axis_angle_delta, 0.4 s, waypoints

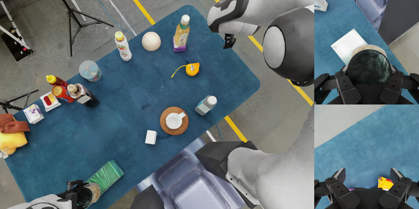R 506 -564 180, -1 -2 -100, -88 47 0, 85. L 272 351 191, -18 -29 -94, -84 54 -1, 64. Camera 276 -6 985, 17 -12 -98, -57 -82 0

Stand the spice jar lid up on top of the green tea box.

right position: 0.0 0.0 0.0; gripper: 8.5
left position: 0.3 0.2 -2.3; rotation: -0.52 0.13 -0.84 0.2; gripper: 2.4
